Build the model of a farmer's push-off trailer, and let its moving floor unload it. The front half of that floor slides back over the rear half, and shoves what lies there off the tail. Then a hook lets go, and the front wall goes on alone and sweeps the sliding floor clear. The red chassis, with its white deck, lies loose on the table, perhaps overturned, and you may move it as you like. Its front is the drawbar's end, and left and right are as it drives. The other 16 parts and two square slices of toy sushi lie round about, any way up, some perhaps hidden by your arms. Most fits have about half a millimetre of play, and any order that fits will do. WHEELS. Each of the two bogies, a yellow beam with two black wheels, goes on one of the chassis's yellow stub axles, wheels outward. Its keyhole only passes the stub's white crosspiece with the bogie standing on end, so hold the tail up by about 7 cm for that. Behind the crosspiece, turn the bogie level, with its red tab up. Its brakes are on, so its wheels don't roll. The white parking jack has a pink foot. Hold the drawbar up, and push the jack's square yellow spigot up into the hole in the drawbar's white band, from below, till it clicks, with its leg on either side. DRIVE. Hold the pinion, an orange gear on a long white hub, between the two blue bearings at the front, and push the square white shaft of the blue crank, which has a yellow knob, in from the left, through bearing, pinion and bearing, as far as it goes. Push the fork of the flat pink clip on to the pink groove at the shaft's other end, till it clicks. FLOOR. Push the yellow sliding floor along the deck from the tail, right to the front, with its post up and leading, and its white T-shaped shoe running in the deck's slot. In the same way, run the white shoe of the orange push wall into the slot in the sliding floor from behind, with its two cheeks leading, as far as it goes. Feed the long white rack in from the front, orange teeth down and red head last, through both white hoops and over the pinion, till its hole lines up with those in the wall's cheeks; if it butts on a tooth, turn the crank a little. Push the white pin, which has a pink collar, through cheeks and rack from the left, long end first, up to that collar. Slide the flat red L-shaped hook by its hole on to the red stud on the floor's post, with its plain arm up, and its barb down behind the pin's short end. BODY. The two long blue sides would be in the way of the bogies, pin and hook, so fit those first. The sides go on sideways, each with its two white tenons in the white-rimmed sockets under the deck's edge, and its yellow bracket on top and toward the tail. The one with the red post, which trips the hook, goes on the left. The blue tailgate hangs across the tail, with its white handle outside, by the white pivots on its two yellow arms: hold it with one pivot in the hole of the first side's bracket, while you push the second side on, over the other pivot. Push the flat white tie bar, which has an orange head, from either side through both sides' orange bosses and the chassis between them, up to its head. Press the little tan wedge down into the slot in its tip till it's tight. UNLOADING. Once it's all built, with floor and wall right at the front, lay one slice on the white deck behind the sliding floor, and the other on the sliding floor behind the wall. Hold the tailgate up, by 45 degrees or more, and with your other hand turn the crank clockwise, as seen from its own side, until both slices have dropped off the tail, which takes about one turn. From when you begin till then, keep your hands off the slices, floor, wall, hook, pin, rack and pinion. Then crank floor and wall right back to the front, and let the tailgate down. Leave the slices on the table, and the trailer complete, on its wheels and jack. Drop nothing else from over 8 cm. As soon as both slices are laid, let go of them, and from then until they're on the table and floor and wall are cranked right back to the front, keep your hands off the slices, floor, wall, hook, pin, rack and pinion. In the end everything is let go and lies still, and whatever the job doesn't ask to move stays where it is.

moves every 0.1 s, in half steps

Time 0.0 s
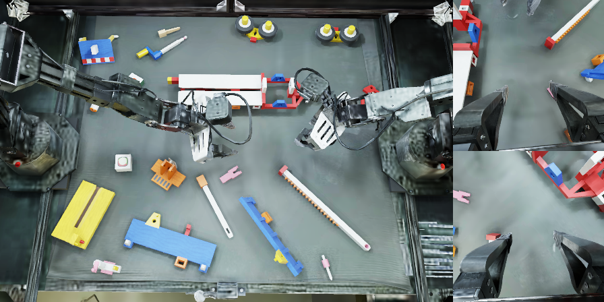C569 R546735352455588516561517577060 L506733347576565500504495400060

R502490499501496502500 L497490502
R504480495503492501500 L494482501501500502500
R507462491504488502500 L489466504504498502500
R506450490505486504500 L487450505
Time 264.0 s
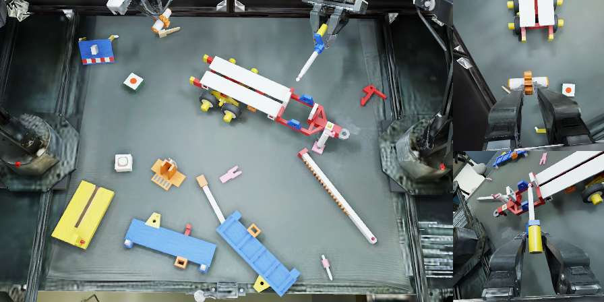C569 R556715398473554420429545554017 L461706414549585482456507411011

R543518542487488498490 L584460513508500498490
R535510531490494499490 L567466507507502496490
R531508525492494498490 L565468503507500496490
R530508526493492500490 L572468504507498496490
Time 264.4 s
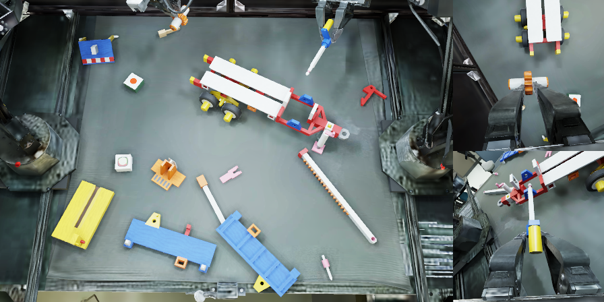C569 R562718404478549416427549547017 L473703414548586483455507411011

R535510531490492499490 L585466498507498496490
R528504523493494500490 L568468497506500494490
R525502518493496500490 L565468496506500494490
R522502517494494501490 L571470495504498495490
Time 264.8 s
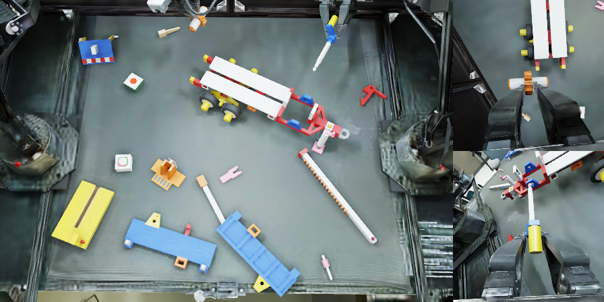C569 R565720408481546413426551544017 L483702412547586483454508411011

R526504520493494500490 L585470486504498495490
R520500514 L566470486505500492490
R512496504 L564472483505500492490
R507494500 L570472484503498493490
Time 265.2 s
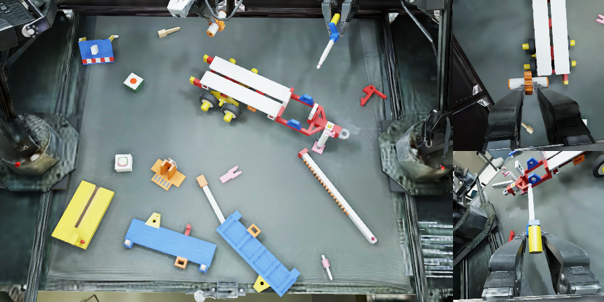C569 R568721410483544412425552541017 L495701408547587483454507411011

R504494500 L582472477503498493490
R504494500 L564474478505500492490
R504496500 L562474475505500492490
R503498501 L568474473502498492490
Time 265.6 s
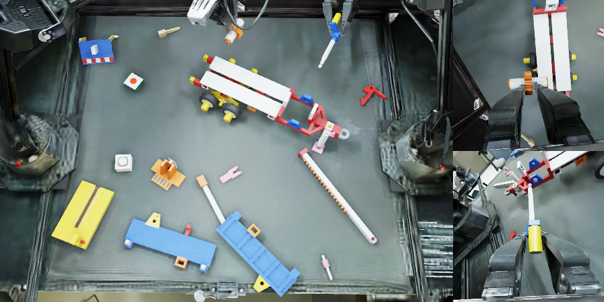C569 R568721410483543411425552540017 L505702403547587482453507412011

L577474468502496492490
L559474474503498493490
L558472468504500491490
L561476466502498492490
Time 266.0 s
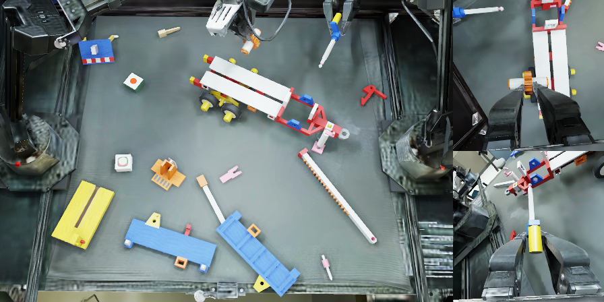C569 R568721411483543411425552540017 L514702397546587481453506412011

L570478458502498492490
L555476467502500492490
L554476461502500492490
L557476459502498492490
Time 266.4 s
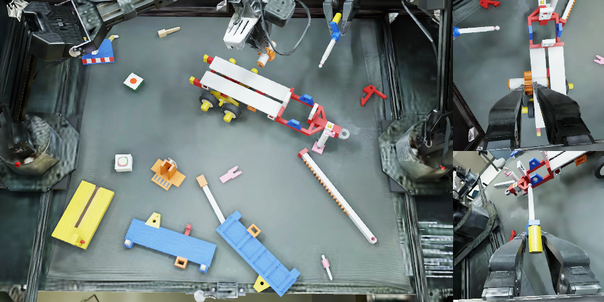C569 R568721411483543411425552540017 L523704389546587480453505412011

L565484452500498493490
L551478460499498491490
L548480455499500491490
L551482456500498493490
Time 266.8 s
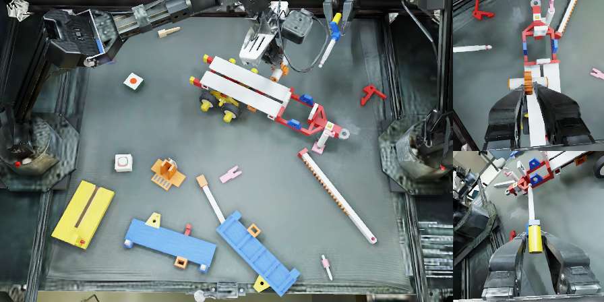C569 R568721411483543411425552540017 L531707381545587479453503412011

L558484449500496493490
L557488436500498493490
L553488433499500491490
L544484448499500491490
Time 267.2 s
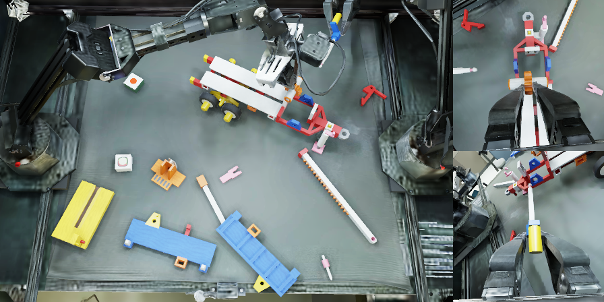C569 R568721411483543411425552540017 L538712370544587477453501412011

L538486466499498491490
L531488474499498491490
L525484480501496490490
L525480483501498490490
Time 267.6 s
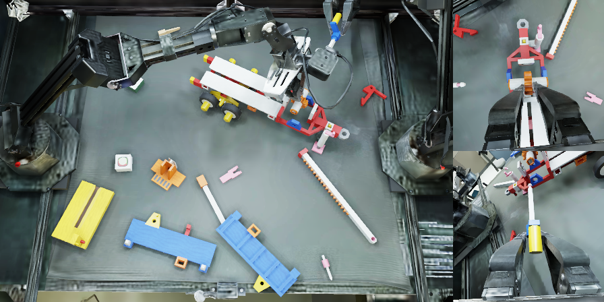C569 R568721411483543411425552540017 L542715365543587477453499412011

L519472489501498490490
L514478496502498492490
L513474502501496490490
L513476502501496490490
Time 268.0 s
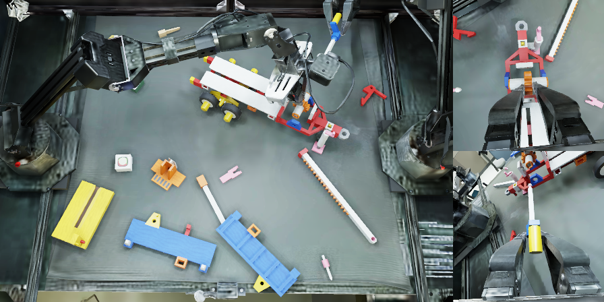C569 R568721411483543411425552540017 L543717364543587477453500412011

L510486501500498493490
L510482501502498492490
L510484501501498490490
L509480499502498492490
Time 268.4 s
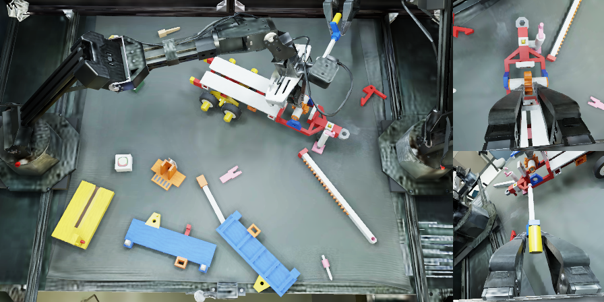C569 R568721411483543411425552540017 L543721364543587477454499411011

L508468502501498490490
L509462499501500490490
L508462498502500492490
L507462500502500492490
L507462500502500492490
L507464500502500492490
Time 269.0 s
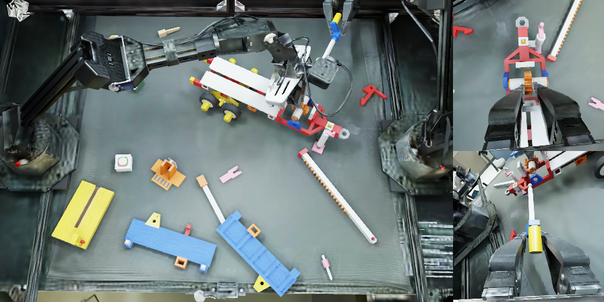C569 R568721411483543411425552540017 L543721364544587477454499411011

L507466500502500492490
L507468500500500493490
L505478501
L503488501
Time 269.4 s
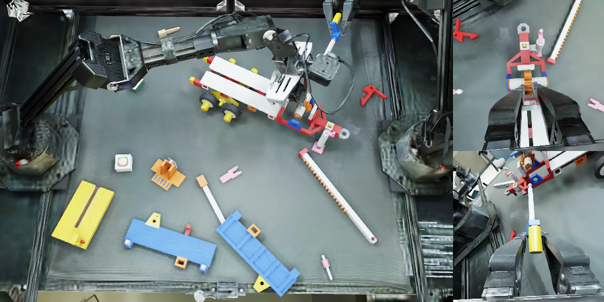C569 R568721411483543411425552540017 L544717364546586477454501411011

L501494502
hold
hold
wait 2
R499504494507500512490
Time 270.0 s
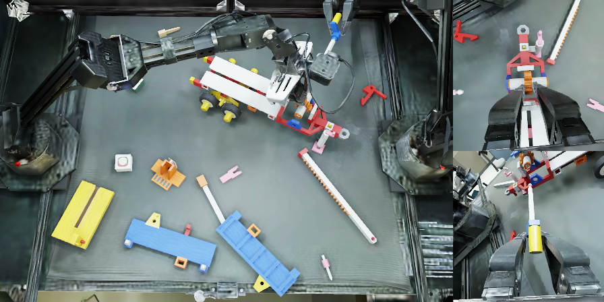C569 R568721411483543411425552540017 L544717363546586477454501411011

R496510489515500526490
R494512482518500534490
R496514481519502535490
R498516480518502534490
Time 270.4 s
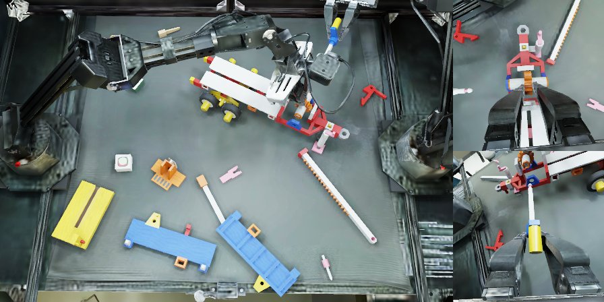C569 R567722408475549416416533544017 L544717363546586477454501411011

R497518479518502534490
R494520478517500536490
R495518480515500533490
R497516483511502522490
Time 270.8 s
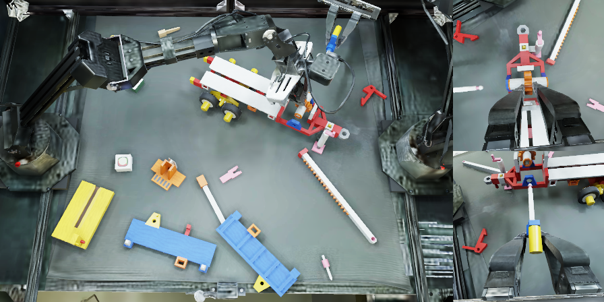C569 R565725405464552423411505546017 L544717363546586477454501411011

R499514487503504510490
R499514487
R499516487
R498516485
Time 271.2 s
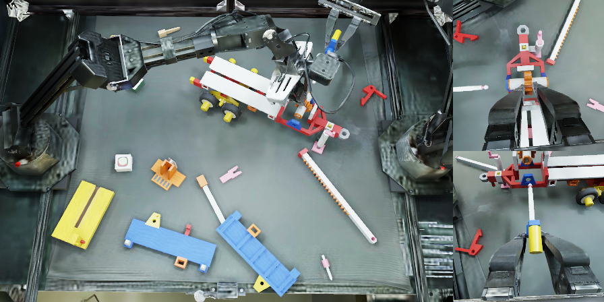C569 R565727403461553425412502547017 L544717363546586477454501411011

R496516486
R496514486
R497510488
R498508489
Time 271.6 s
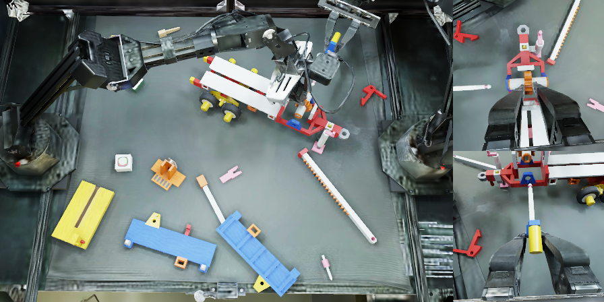C569 R565728403460553425412502548017 L544717363546586477454501411011

R497506490
R497506490
R497506490
R498506492
R500504496
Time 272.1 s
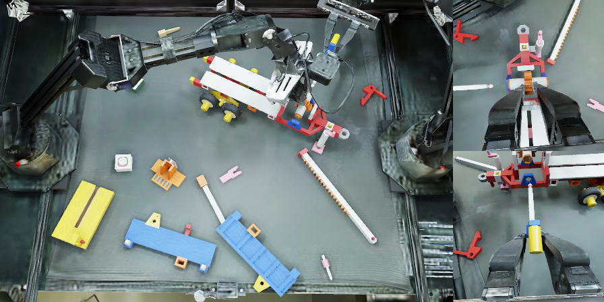C569 R564728402461552424412502547017 L544717363546586477454501411011

R501504497
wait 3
L501502502502500503490
L500504504503498505490
L502518503503498505490
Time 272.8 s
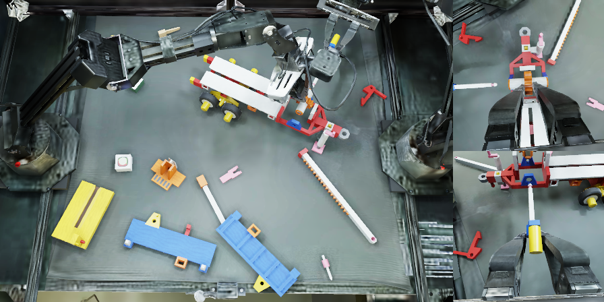C569 R564728402461552424412502547017 L544714364547586478454503411011

L500538500501500506490
L500542500
L499542498500500507490
L498540497500500507490
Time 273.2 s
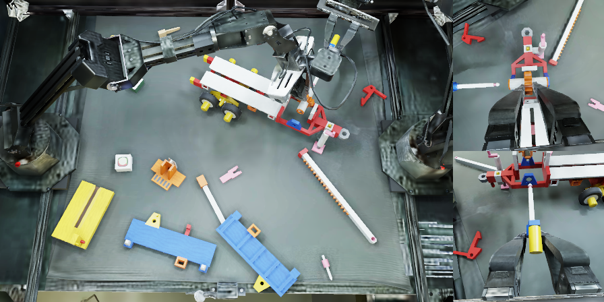C569 R564729402461552424412503547017 L545714365548585479455504411011

L497540495500500507490
L497542495500502507490
L496538493500502507490
L496538493500502507490
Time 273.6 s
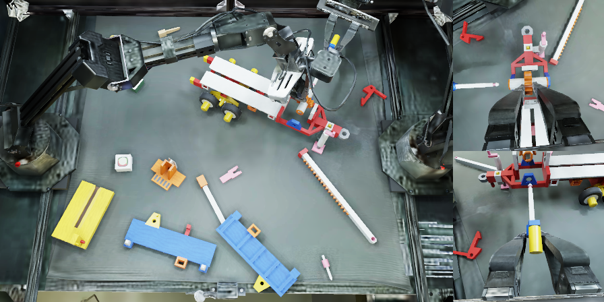C569 R564729402461552424412503547017 L544716365547586479455503411011

L497530495499500505490
L498518497
L499510498
L499504498
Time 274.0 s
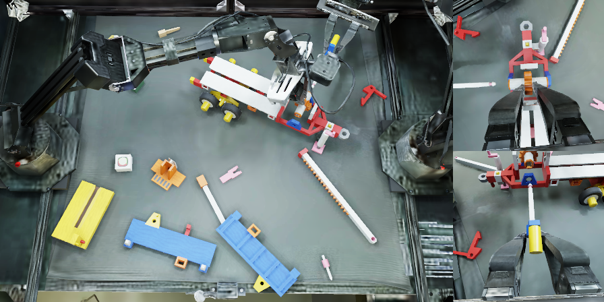C569 R564729402461552424412503547017 L544718365545587479455502411011

hold
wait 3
L501494497
L500488496498502501490
L501484495
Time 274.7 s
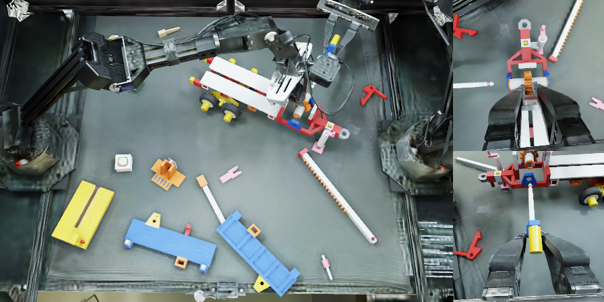C569 R564729402461552424412503547017 L544719364544587479454501411011

L503484498
L503488498499500498490
L503496498
L505502497
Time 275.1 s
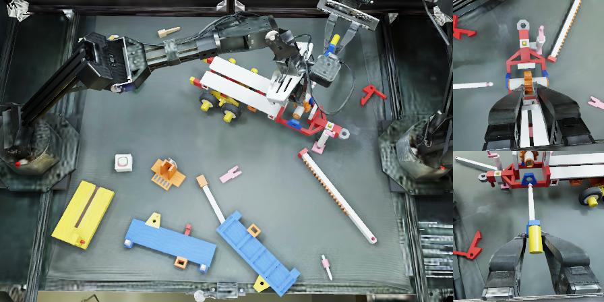C569 R564729402461552424412503547017 L544718364544587478454501411011

L504504500
hold
hold
hold
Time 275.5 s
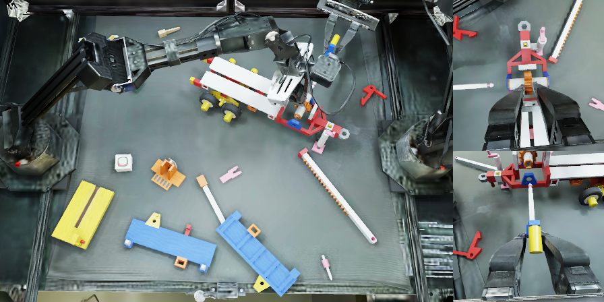C569 R564729402461552424412503547017 L544719364544587478454501411011

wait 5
L500504500498500501490
L500506500
L500508500
L499504503
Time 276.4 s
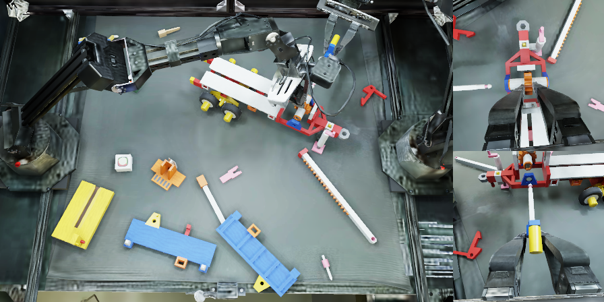C569 R564729402461552424412503547017 L544720363544587477454500411011

L500506504
L499508503
L498508501
L498506501
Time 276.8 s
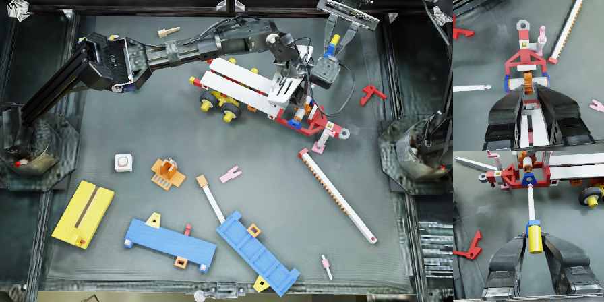C569 R564729401461552424412503547017 L544721364544587477454499411011

L500500500
L500500500
hold
L502494499
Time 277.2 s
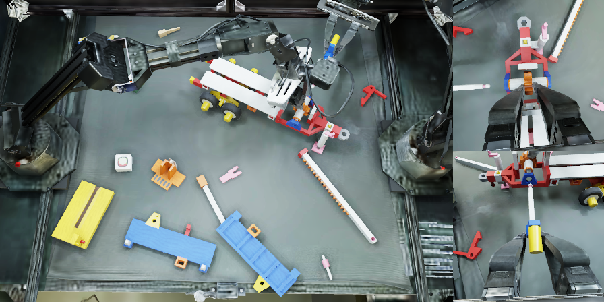C569 R564729401461552424412503547017 L544722364543587477454499411011

L503494501
L503494498
L503494501
L503496498501502495490
L503500501
L502500499
L500490500
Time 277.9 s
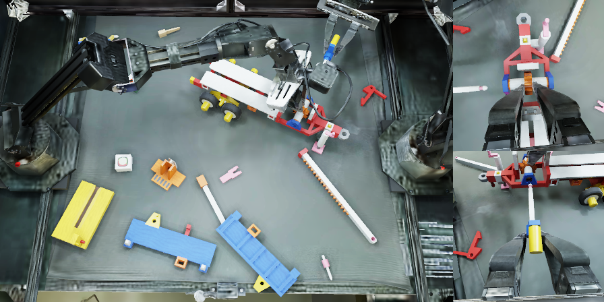C569 R564729401461552424412503547017 L544726364544587477454499411011

L500486500
L500484500
L502482499
L502482499
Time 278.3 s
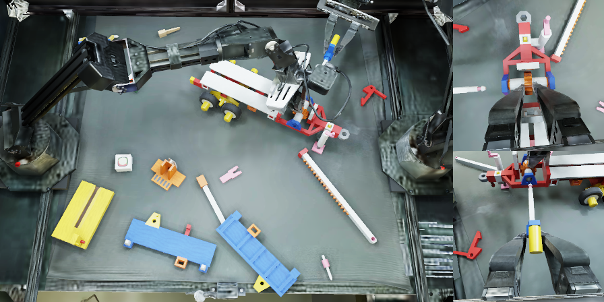C569 R564729401461552424412503547017 L544727364544587477454499411011

L500484500
L499484503
L500482500
L499480503
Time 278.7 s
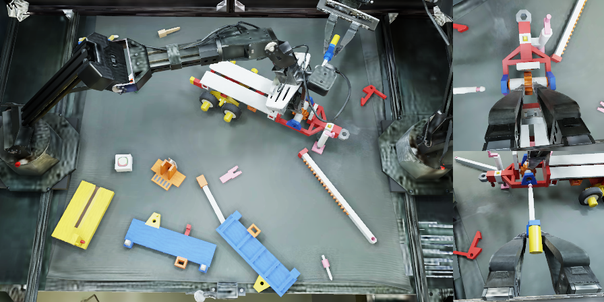C569 R564729401461552424412503547017 L544728364544587477454500411011

L500478500
L501478502
L500480500
L501478502
L500480500
L500490500
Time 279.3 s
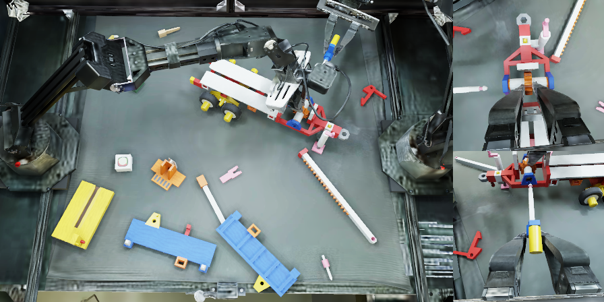C569 R564729401461552424412503547017 L544726364545586477454500411011

hold
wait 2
R499504498501500502490
R498510497502498503490
R497510495
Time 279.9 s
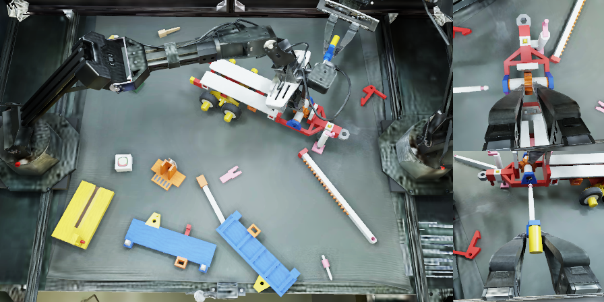C569 R564729401461552424412501547017 L544725364545586477454501411011

R496510493500500504490
R497512490
R497510490
R497506490
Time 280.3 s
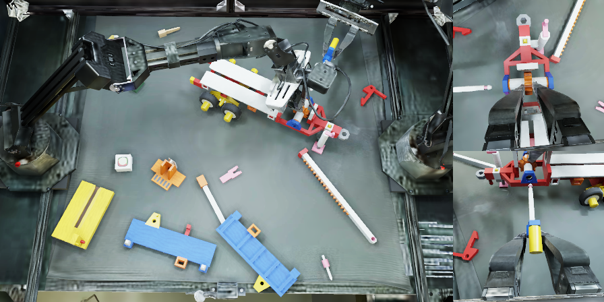C569 R564731400460552425412500547017 L544725364545586477454501411011

R494504485
R494502485
R492500486
R492498486
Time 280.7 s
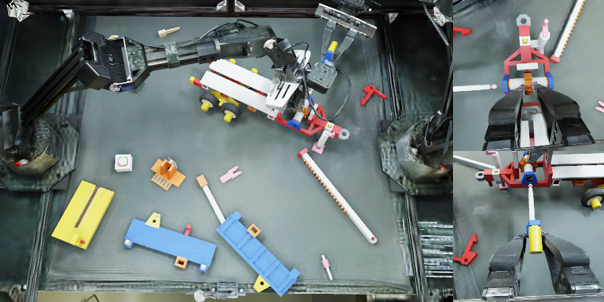C569 R563732398460551424412501547017 L544725364545586477454501411011

R493496488
R496494493
R496492498
R496494498
R498492497
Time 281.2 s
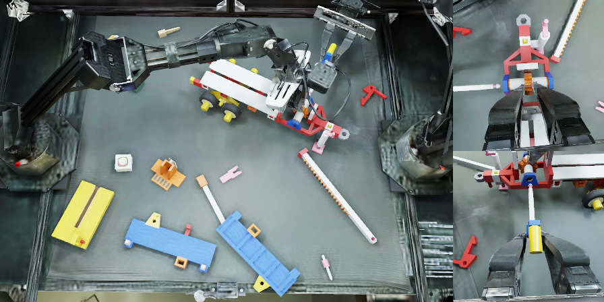C569 R562732398460551424412501547017 L544725364545586477454501411011

R497494499
R499494498
R499496498
hold
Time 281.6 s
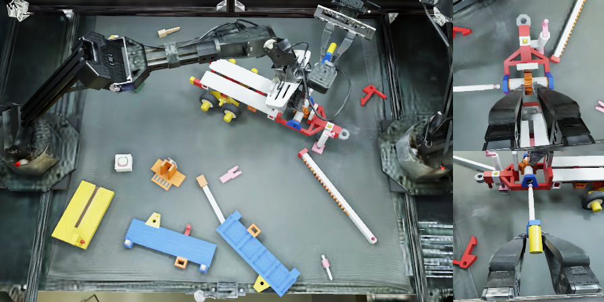C569 R562731397460551424412500547017 L544725364545586477454501411011

hold
hold
R499500498501498502490
R498498497
R497500495
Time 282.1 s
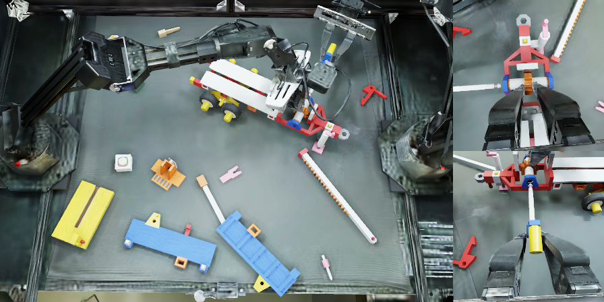C569 R562731397460552424411499546017 L544725364545586477454501411011

R496500493
R496500493
R495500491
R497500490
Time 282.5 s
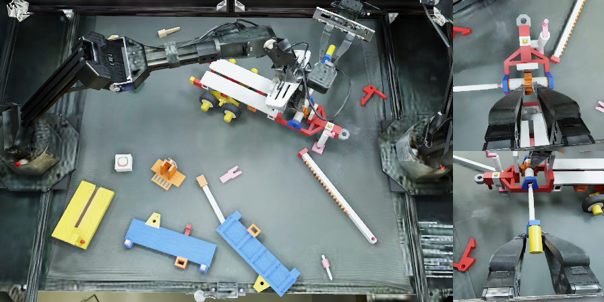C569 R561731396460552424411499546017 L544725364545586477454501411011

R496500493
R495500491
R493500488
R494500485
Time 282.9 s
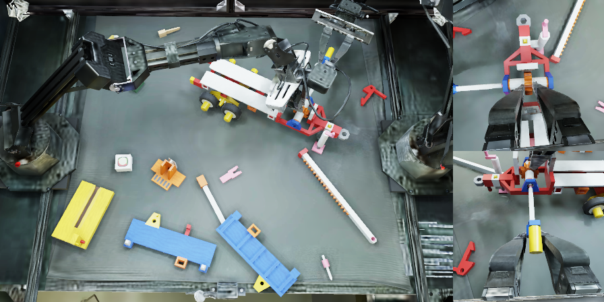C569 R560731394460552424411499546017 L544725364545586477454501411011

R492500486
R494500485
R491502485
R489502481
